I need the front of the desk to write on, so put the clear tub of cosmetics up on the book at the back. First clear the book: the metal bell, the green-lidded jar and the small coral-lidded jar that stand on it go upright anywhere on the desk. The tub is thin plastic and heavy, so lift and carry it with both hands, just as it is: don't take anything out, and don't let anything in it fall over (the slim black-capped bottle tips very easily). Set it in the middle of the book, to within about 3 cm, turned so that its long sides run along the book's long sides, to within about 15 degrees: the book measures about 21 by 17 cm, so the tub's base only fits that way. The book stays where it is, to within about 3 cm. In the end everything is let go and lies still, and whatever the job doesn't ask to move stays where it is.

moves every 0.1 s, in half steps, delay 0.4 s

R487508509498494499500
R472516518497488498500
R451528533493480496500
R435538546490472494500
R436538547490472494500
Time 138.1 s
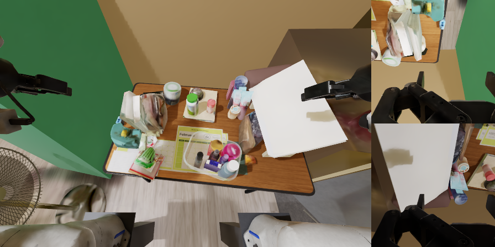C559 R589582318501589546400502497088e575536170 L412577321501587550400499504087e422538170

R433540552488470492500
R433538557488468492500
R428536561488466492500
R447522549492474495500
R444524550491474496500
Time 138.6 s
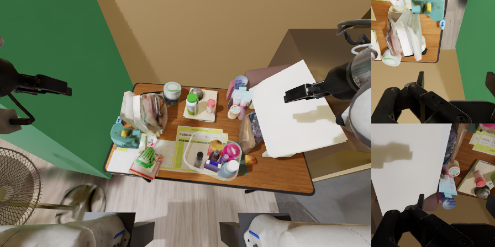C559 R579589322498591542401505484088e579531176 L412577321501587550400499504087e422538170

R440526552489472495500
R430530557489470495500
R443522549491476496500
R440526552491476496500
R437528554491472496500
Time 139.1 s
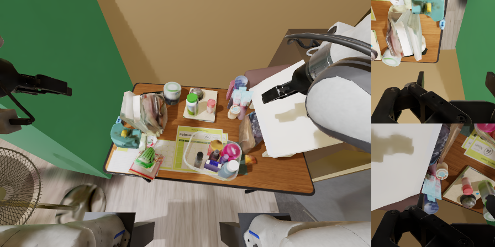C559 R569595329496593536406508468088e582522188 L412577321501587550400499504087e422538170

R427532558489468495500
R443524549491476496500
R440528552491476496500
R436530556491472496500
R425534561489468495500
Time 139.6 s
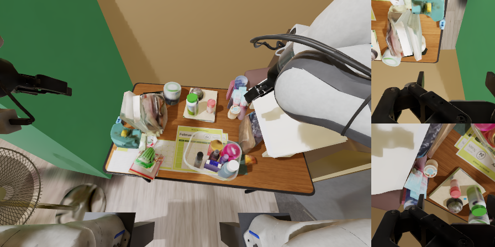C559 R558601336494595530413510452088e583515202 L412577321501587550400499504087e422538170

R442526550492476497500
R439528554491476496500
R436530556491472496500
R425534561489468495500
R440526549491476499500
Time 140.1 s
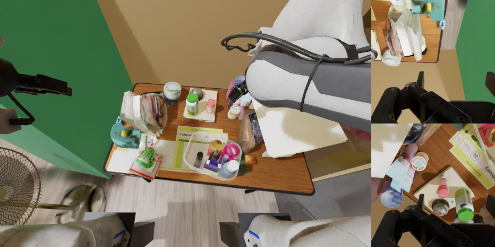C559 R547607343494597524421510439088e580511217 L412577321501587550400499504087e422538170

R436530552489476498500
R435532553488474497500
R426536557489470495500
R440526545488476497500
R438530546488476497500
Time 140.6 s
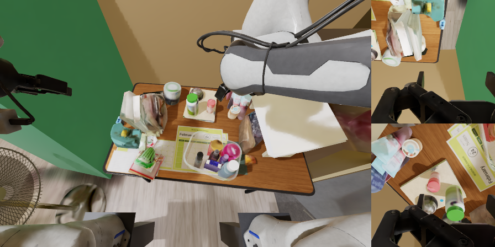C559 R537613350494598518432509427088e575510232 L412577321501587550400499504087e422538170

R435530549486472496500
R426534552484470495500
R440526542488476497500
R438532546488476497500
R436534547486474496500
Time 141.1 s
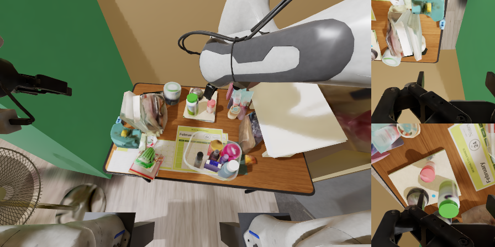C559 R526620357495599513444508417088e569512246 L412577321501587550400499504087e422538170

R433536549486472496500
R447528542489478495500
R455532537491482496500
R465530532491484496500
R472528529492486497500
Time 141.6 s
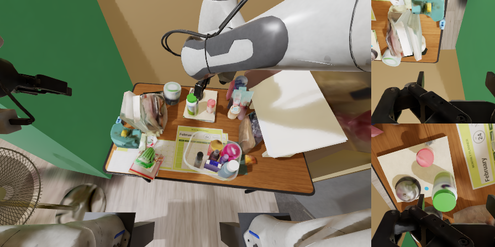C559 R516626364497600506458505409088e563516259 L412577321501587550400499504087e422538170

R475524524493486496500
R479520522495488497500
R485512516495492497500
R491510513497494498500
R495510511497494498500
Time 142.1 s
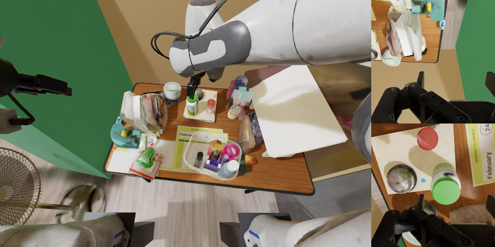C559 R509633369498600502466502406088e559521268 L412577321501587550400499504087e422538170

R496512509497494498500
R494514510498494496500
R494514510499494497500
R495510511
R497504512
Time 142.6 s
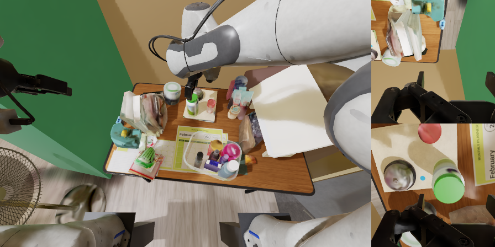C559 R507636370499600501468500405088e557523271 L412577321501587550400499504087e422538170

R499500513
R499496513
R499496513
R498498511
R497500508
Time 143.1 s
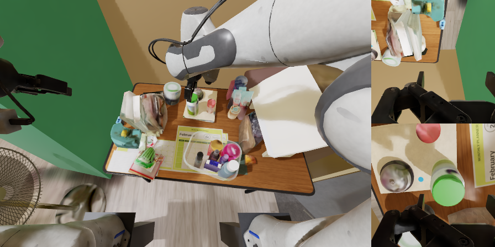C559 R507638369499600500468499405088e556524272 L412577321501587550400499504087e422538170

hold
hold
hold
hold
R502498497
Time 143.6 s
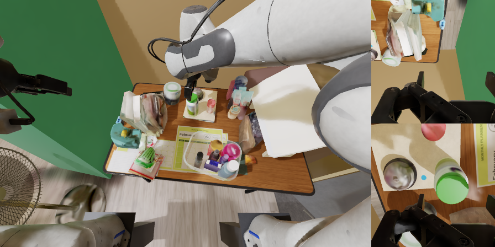C559 R506638371500600501470501404088e556524273 L412577321501587550400499504087e422538170

R502498497
R502498497
R502498497
R502498497
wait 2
R501508498
R503520499
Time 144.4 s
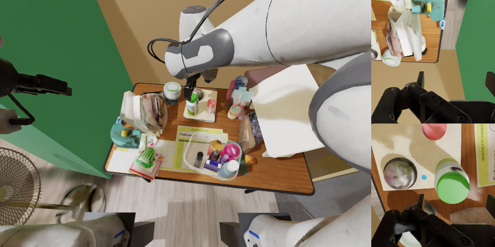C559 R506638371500600500471500404088e556525274 L412577321501587550400499504087e422538170

R504542498
R506564499
R507580500
R505586503
R504566505
R504550505
R504540505
R504526505503502502492
R504518505503502502492
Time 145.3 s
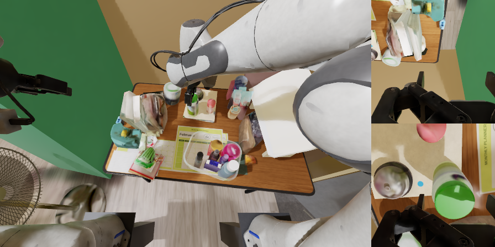C559 R507650370501600498471499404088e554528277 L412577321501587550400499504087e422538170

R503512507503502502493
R501508506
R501508506
R502508504
R502506501
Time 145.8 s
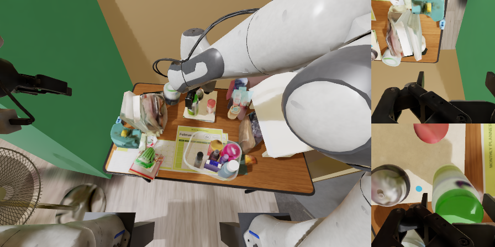C559 R507654370501600498471498404079e554530279 L412577321501587550400499504087e422538170

hold
hold
hold
R498498499500500500460
R498498499500500500460
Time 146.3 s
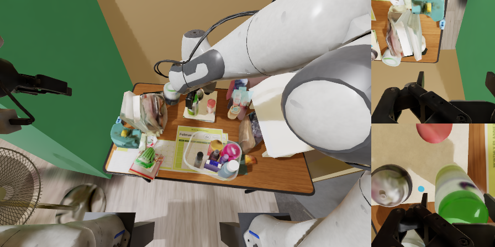C559 R508655371500600500470500405079e554530280 L412577321501587550400499504087e422538170

R498498499500500500460
R498498499500500500460
R498498499500500500460
R498498499500500500460
R498498499500500500460
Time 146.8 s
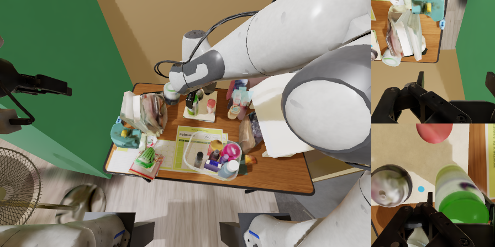C559 R508655371500600500470500405061e554530280 L412577321501587550400499504087e422538170

hold
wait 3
R499490497
R499482497
R499468494
R497456491
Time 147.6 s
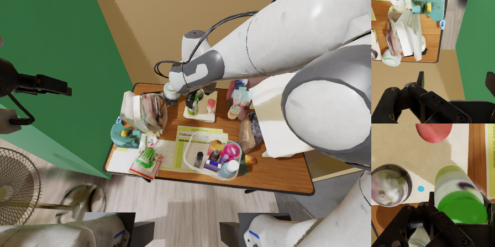C559 R507655371500600500470500404061e554530279 L412577321501587550400499504087e422538170

R498452489
R500454486
R503466485
R504478486
R506486487
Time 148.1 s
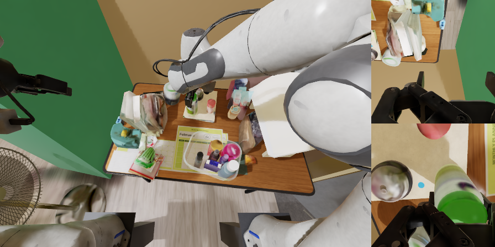C559 R506651371499600501471501404061e554529278 L412577321501587550400499504087e422538170

R506490487
R505492489
R504492493
R502496497
hold
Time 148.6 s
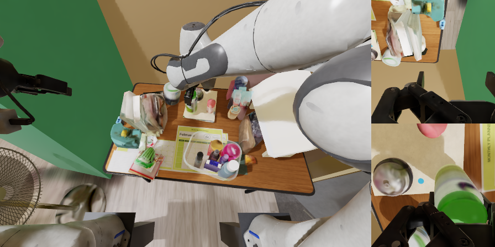C559 R506648370500600500471500404061e555527277 L412577321501587550400499504087e422538170

hold
hold
R492502490
R481502481
R464502460
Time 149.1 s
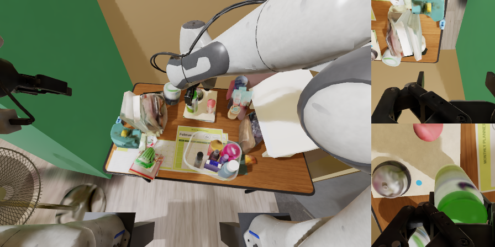C559 R506647369500600500470500405061e555526275 L412577321501587550400499504087e422538170

R448502443
R439500432
R437500428
R450500444
R452500448
R451502447506500502490
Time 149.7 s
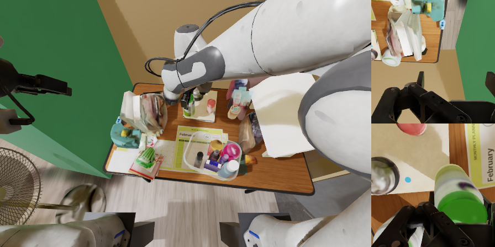C559 R500648361501600498470498405061e553525273 L412577321501587550400499504087e422538170

R459502457506500502490
R452508453506498502490
R450512452505498503490
R462510466505500503490
R470524473
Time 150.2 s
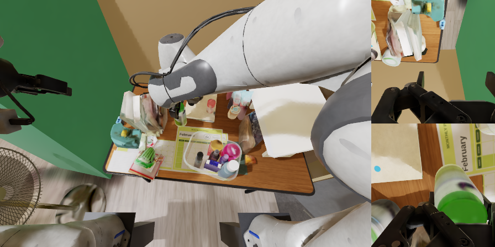C559 R489648348501600498470498405061e551523268 L412577321501587550400499504087e422538170

R478532483
R484530492
R486536500
R487538509
R488542511
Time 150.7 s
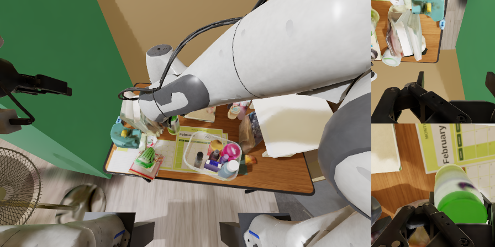C559 R483651340501600498470498405061e549523266 L412577321501587550400499504087e422538170

R489540514
R489536514
R488534516
R488532516
R488532516
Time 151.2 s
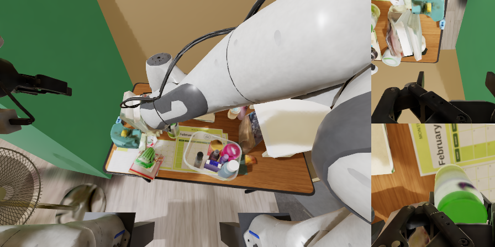C559 R483655338501600498469498405061e548524267 L412577321501587550400499504087e422538170

R488528516
R489524514
R489518514
R489514517
R489512517
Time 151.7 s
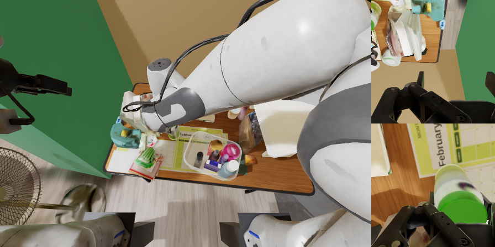C559 R482659338501600498469498405061e547525269 L412577321501587550400499504087e422538170

R489512517
R491512513
R494510510
R495508508
R496508507
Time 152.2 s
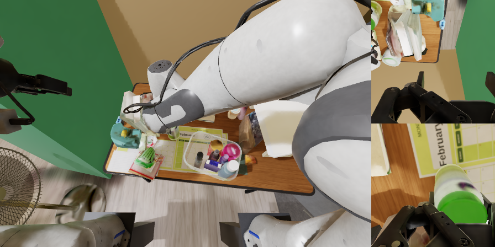C559 R482660339500600499470499405061e547525269 L412577321501587550400499504087e422538170

R497508505
R498508503
R500508500
R500508500
R501508498
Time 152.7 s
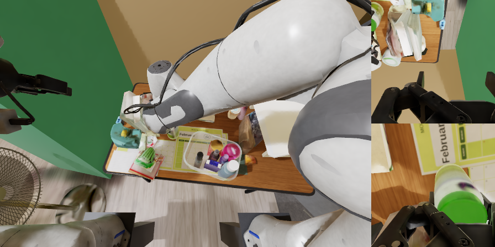C559 R481660340500600500470500405061e547526270 L412577321501587550400499504087e422538170

R501504498498500499527
R501500498498500499527
R501500498498500499527
R501498498500500500519
R501476498500500500510
R501458498
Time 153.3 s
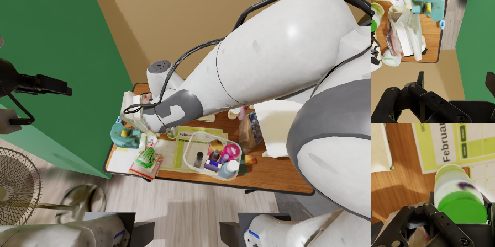C559 R481660340500600500470500405069e546526270 L412577321501587550400499504087e422538170

R504426498
R507400493
R518380490
R528370490
R552388500497496498500
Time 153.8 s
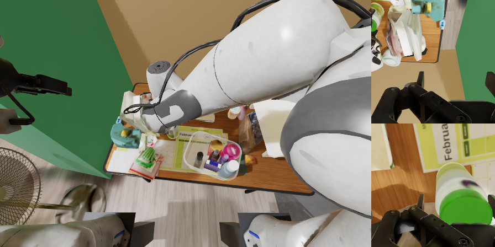C559 R480660342499600501470501405088e547526270 L412577321501587550400499504087e422538170

R571410508494494498500
R564440503493494500500
R572462506493492500500
R576476508493492500500
R580480509492492502500
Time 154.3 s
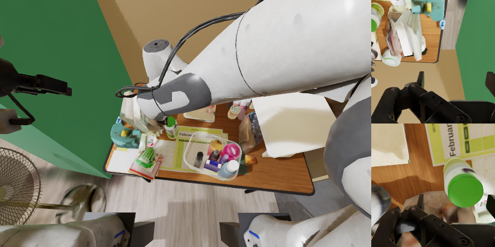C559 R483643346500600503469503405088e551522266 L412577321501587550400499504087e422538170

R587480513492492502500
R590478515493492503500
R585478512493492503500
R585478512493490503494
R583476511492490505494
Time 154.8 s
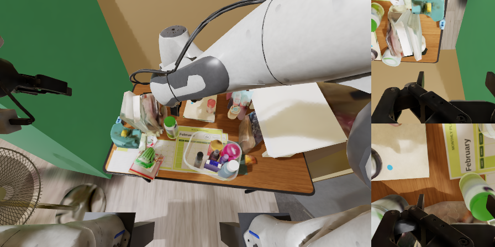C559 R496641354501600503471503404088e555520266 L412577321501587550400499504087e422538170

R581476511492490505495
R581476514492492505500
R579476517494492506500
R572476518494492506500
R569490518494492506500
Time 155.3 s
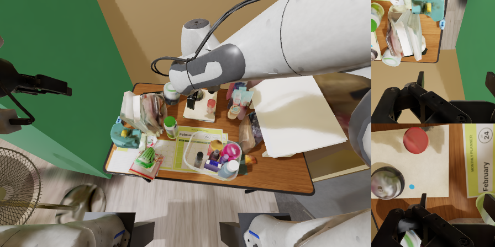C559 R513641363502600503474503404082e559521268 L412577321501587550400499504087e422538170

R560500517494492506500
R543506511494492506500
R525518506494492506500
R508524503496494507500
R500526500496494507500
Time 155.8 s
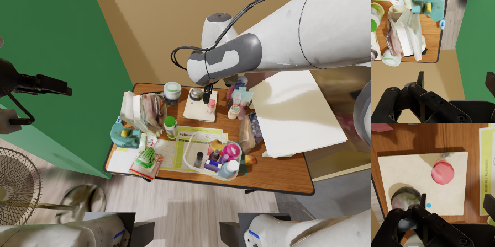C559 R529641370502600502476503403082e562521270 L412577321501587550400499504087e422538170

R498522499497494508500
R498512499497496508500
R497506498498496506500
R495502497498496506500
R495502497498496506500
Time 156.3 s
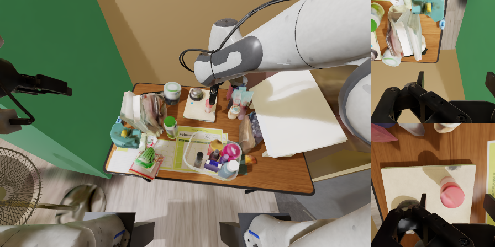C559 R533649372503600501477501403082e563523273 L412577321501587550400499504087e422538170

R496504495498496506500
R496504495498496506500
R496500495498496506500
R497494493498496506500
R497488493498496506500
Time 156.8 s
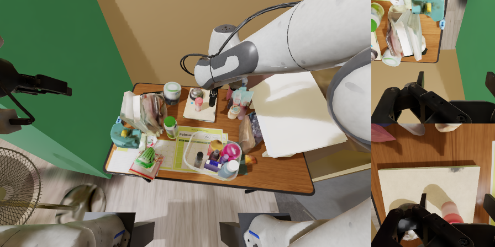C559 R533652372502600501477501403082e563524275 L412577321501587550400499504087e422538170

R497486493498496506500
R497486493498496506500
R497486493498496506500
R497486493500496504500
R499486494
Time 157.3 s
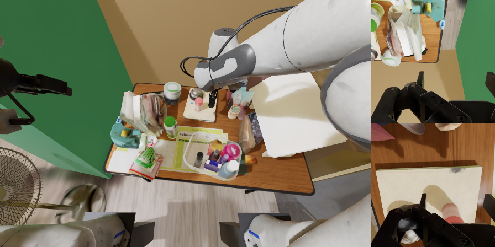C559 R533653372502600501477501403082e562525276 L412577321501587550400499504087e422538170

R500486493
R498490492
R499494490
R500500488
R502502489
